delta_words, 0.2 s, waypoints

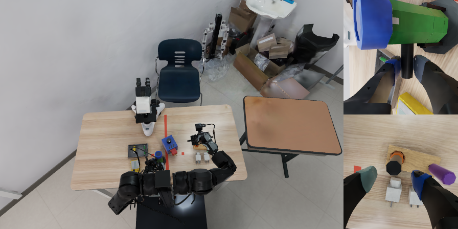R 155 1247 529, -6 95 32, 99 1 17, 46. L -147 1317 412, 16 62 77, 26 73 -64, 16. Camera 1380, -2 86 50, 100 2 0

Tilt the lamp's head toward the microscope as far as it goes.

R right 0 tipaway 0 L left 4 away 4 tipnear 8 tipright 2 close 16
